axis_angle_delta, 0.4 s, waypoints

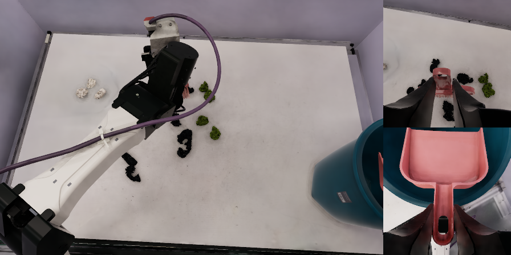R 152 -404 333, 49 -33 -81, -53 -85 3, 25. L 507 85 222, 89 18 -43, 20 -98 1, 21. Camera 147 2 763, 34 1 -94, 4 -100 1

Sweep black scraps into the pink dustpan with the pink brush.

right position: 1.3 -0.1 -0.5; rotation: 0.89 -0.39 0.23 2.2; gripper: 0.0
left position: 0.0 0.0 0.0; gripper: 0.0
